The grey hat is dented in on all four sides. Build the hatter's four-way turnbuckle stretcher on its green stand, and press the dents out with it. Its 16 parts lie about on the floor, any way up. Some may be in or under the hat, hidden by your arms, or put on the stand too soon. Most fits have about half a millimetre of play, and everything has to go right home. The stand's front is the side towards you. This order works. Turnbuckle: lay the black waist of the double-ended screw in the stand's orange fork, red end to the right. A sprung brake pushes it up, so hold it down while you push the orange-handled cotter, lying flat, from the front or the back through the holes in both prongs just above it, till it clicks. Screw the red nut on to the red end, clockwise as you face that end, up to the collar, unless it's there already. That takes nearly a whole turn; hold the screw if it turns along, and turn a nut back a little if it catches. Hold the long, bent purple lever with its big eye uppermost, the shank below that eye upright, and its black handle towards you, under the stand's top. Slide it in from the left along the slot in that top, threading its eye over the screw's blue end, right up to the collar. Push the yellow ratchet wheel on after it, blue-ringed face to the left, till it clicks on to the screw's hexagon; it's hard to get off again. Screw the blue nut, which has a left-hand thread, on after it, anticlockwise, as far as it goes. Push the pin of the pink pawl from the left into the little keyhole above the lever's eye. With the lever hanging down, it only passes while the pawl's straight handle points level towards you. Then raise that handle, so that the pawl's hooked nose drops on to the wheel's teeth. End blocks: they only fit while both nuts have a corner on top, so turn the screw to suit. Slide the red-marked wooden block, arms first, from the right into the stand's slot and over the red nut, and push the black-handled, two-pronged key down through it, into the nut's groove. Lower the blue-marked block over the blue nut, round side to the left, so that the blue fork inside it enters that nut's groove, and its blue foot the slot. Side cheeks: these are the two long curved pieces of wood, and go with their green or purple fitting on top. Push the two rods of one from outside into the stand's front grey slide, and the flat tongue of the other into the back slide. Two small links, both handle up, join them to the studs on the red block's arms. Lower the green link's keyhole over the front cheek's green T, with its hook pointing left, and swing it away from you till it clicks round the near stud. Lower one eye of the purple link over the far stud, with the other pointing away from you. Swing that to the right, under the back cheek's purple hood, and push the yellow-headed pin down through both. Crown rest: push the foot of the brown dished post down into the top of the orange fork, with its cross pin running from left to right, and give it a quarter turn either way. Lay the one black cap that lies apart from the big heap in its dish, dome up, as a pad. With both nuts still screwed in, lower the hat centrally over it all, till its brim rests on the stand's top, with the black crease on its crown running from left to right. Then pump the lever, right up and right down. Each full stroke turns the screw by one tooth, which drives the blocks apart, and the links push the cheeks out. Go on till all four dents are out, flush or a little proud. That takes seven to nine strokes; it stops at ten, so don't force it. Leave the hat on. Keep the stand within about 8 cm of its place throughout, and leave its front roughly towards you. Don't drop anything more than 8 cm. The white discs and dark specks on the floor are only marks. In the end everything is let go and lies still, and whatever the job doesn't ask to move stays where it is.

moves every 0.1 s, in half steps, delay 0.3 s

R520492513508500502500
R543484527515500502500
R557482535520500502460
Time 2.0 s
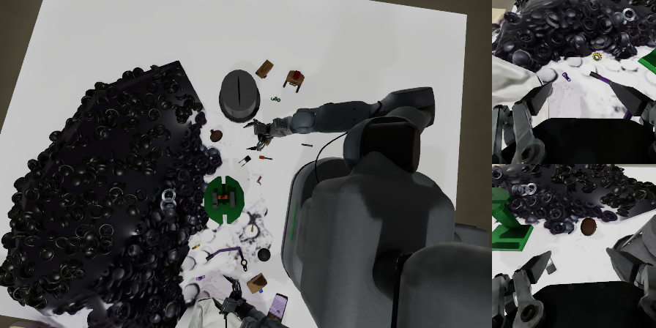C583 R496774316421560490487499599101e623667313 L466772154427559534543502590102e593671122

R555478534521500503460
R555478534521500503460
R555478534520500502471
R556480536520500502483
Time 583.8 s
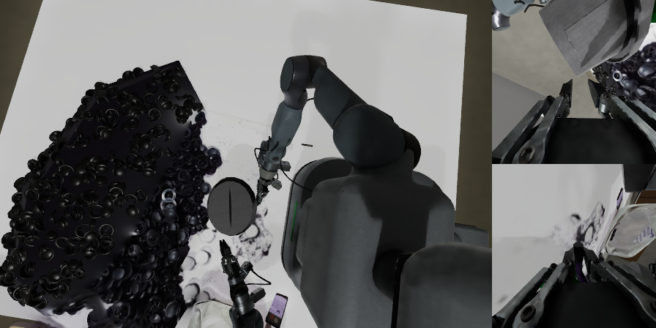C583 R512789239477558422512422439017e544667342 L475733209465508593456586476030e497642105

R486508500499500510490
R487506501500502507490
R493502500
R496500500
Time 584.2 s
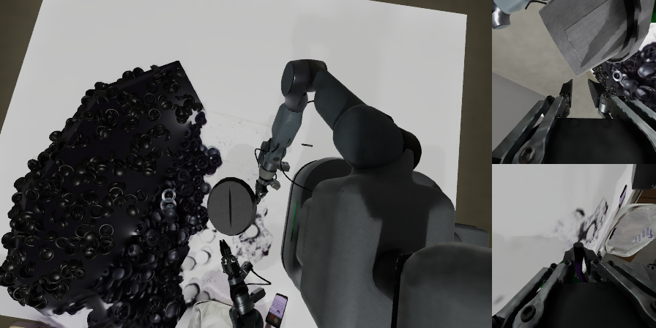C583 R510790238473556421517422439017e545669340 L475733209465508593456586476030e497642105

R494500502
R494500502
R496500500
R496500500
R496500500
R496500500
R496500500
R496500500
R496500500
R496500500
R496500500
R506492501502500492490
R515484502502500485490
R530470502502500473490
R542460502501500464490
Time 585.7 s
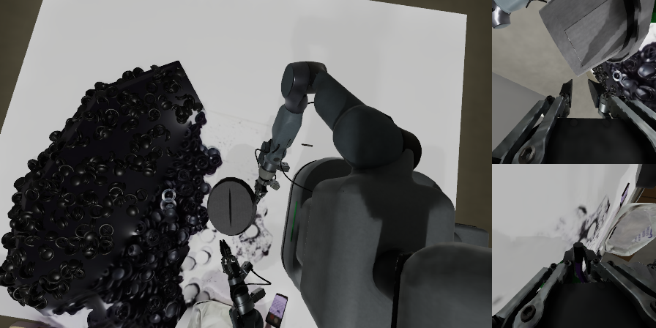C583 R509791238472555422517423439018e545669340 L475733209465508593456586476030e497642105

R542452502500498462490
R539450501500498462490
R534448502503498463490
R530446502503498463490
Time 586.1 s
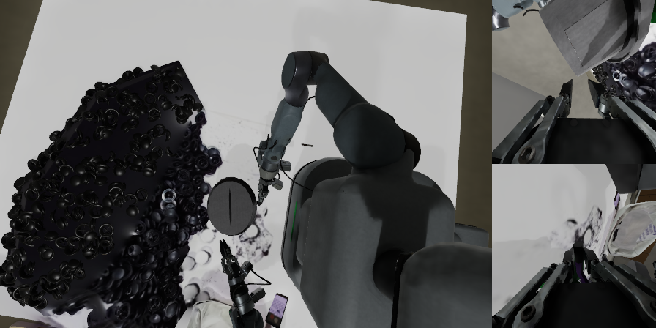C583 R516785239485561422500421438018e544663344 L475733209465508593456586476030e497642105

R524442501501498464490
R522442501501498464490
R517442501501498464490
R513442501502498466490
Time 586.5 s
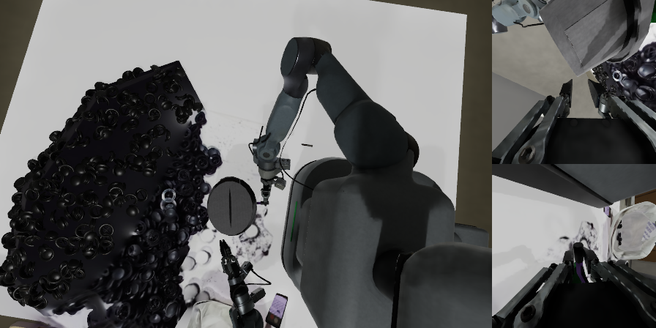C583 R523775239503564423478425437018e543656349 L475733209465508593456586476030e497642105

R507454503502498473490
R503464501500498481490
R498494501500500500490
R496518500500500514490
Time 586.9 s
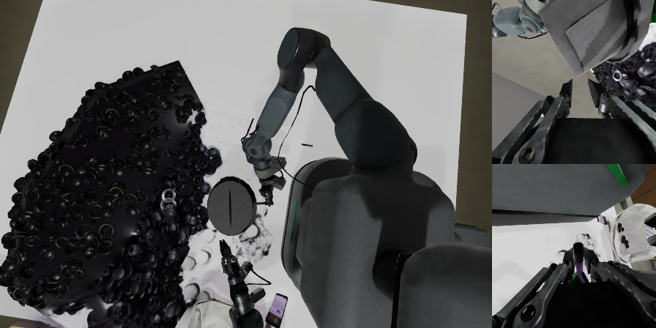C583 R527764239521562424459435436018e541651350 L475733209465508593456586476030e497642105

R490536499498500527490
R486548500496500535490
R481552496496502538490
R477554498497502537490
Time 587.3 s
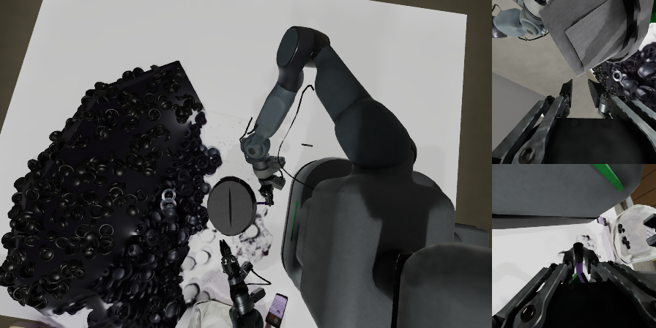C583 R526764240520562425462434435018e541651350 L475733209465508593456586476030e497642105

R473550498497502537490
R470550498496502538490
R466546498496502538490
R467542500498500534490
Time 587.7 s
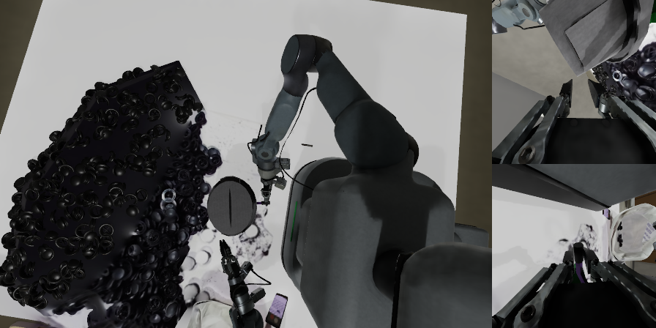C583 R522775239502564423481425437018e544656349 L475733209465508593456586476030e497642105

R477526501499500522490
R478518499497500518490
R477518501498500520490
R478516499499500517490
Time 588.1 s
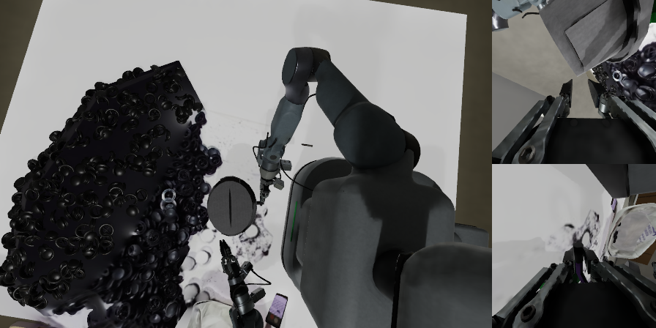C583 R516784239486561422500422438018e545663345 L475733209465508593456586476030e497642105

R481512500498500515490
R483510499499500513490
R486508500499500510490
R487506499499500510490
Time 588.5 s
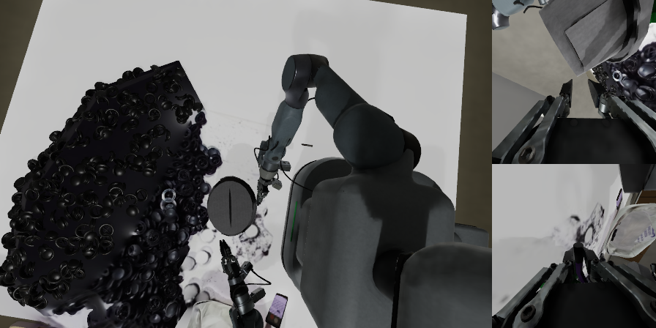C583 R513788239478559422510422438018e545666342 L475733209465508593456586476030e497642105

R487506499499500510490
R487506499498500508490
R490504499497500507490
R494500502
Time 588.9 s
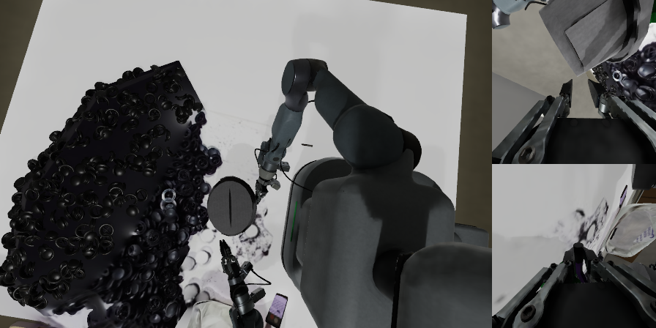C583 R510790239474557422516423439018e545669340 L475733209465508593456586476030e497642105

R497498502
hold
hold
hold
